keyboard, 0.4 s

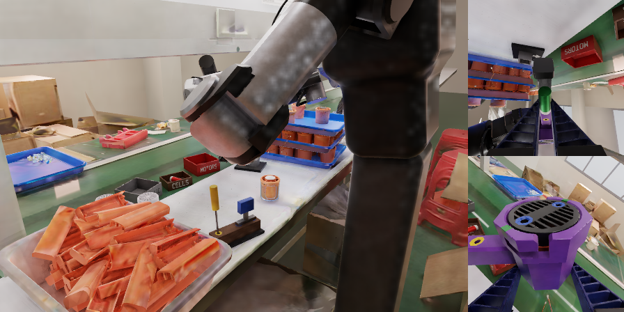R -1 238 1149, -93 31 21, 4 -48 88, 68. L -20 273 958, 10 64 76, -100 6 8, 17. Camera 439, 0 34 94, 100 1 0

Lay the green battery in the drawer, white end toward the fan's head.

R> x42 L> d1 f12 w6 i1 x17
